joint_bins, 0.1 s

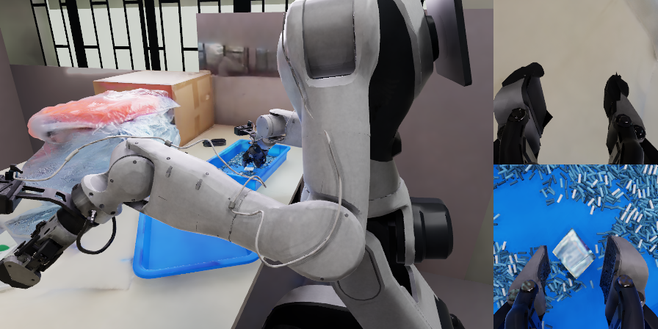R joints -102 -92 99 -114 -91 29 55, 339 -368 31, 49 -37 -79, -61 -79 -1, 48. L joints 91 -66 -98 -112 73 38 -53, 441 491 177, 65 50 -57, 61 -79 0, 51. Camera -54 767 534, 31 -87 -39, -94 -34 0

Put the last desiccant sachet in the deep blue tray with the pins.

129 129 127 117 123 129 141 105 128 128 128 128 128 128 128 108
